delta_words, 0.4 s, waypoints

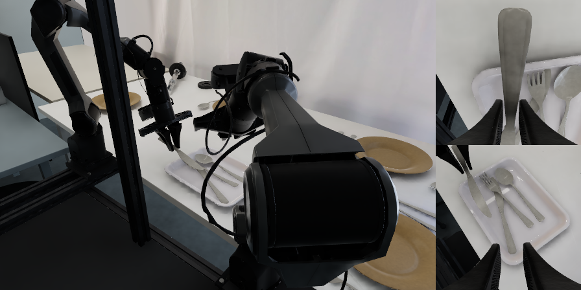R 25 288 561, -15 75 65, 97 -1 23, 20. L -131 428 755, 22 96 -15, 77 -8 63, 14. Camera 510, 0 49 87, 100 0 0

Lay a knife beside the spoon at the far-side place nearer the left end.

R right 0 tipaway 0 open 1 L right 28 up 22 away 152 tipaway 18 cw 23 tipright 4 close 6
